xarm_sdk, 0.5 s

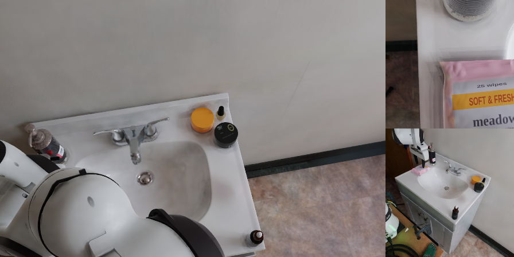R 475 227 61, 1 2 -100, -9 -100 -2, 82. Camera 169 -103 949, 44 -9 -89, -22 -98 0
arm.set_servo_cartesian([474.7, 226.7, 60.7, -178.8, -0.5, -5.0])
arm.set_gripper_position(825)

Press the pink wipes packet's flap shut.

arm.set_servo_cartesian([464.6, 216.9, 67.4, -180.2, 0.1, -3.8])
arm.set_gripper_position(601)
